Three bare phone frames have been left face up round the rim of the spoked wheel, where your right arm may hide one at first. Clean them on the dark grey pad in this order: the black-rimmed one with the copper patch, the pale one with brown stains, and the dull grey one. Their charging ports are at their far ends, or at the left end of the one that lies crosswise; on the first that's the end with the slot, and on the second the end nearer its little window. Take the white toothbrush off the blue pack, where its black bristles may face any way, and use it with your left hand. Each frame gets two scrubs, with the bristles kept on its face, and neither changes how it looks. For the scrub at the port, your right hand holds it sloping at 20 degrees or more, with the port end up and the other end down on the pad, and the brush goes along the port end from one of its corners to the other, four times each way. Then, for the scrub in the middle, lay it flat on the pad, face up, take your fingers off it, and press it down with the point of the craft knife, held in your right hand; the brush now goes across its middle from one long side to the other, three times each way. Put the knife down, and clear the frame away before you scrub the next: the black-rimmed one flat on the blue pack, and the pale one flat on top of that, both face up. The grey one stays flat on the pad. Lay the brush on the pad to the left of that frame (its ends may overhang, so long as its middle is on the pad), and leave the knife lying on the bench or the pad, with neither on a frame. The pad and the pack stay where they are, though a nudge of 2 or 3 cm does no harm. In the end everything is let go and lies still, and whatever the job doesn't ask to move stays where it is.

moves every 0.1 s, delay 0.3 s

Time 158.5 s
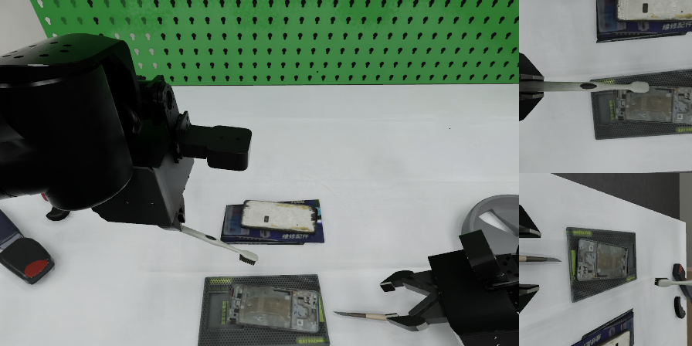C546 R552635308417555507508500600045e625562238 L469604325503600496491496400010e404544277

R498509500500500501487
R496516500500500501487
R493518499499499500491
R493514498
R495507500
R496506501
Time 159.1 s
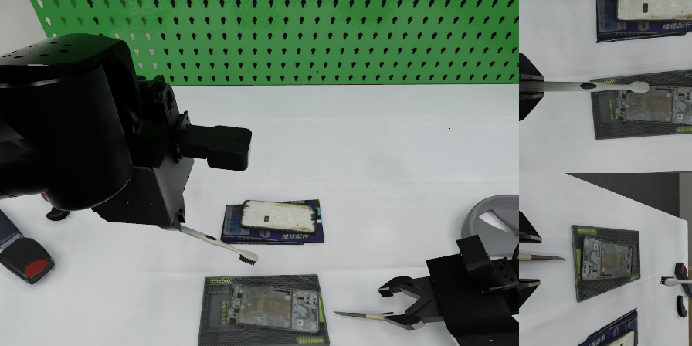C546 R551639308417555507508500600034e624565238 L469604325503600496491496400010e404544277

R496507501
R496508500
R496507500
R496507500
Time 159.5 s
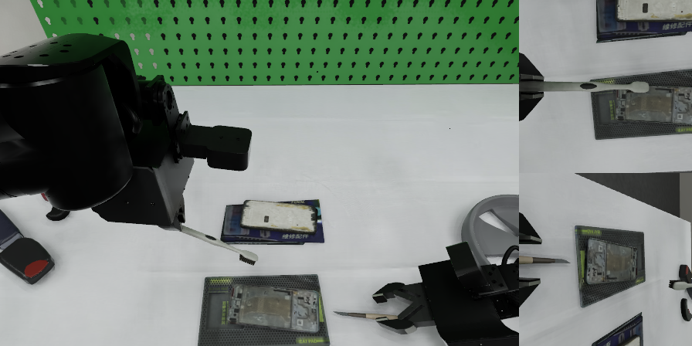C546 R550642308417555506508501600033e622567239 L469604325503600496491496400010e404544277

R496507500
R497504500501499500467
R498501501501499500467
R499499501500500500478
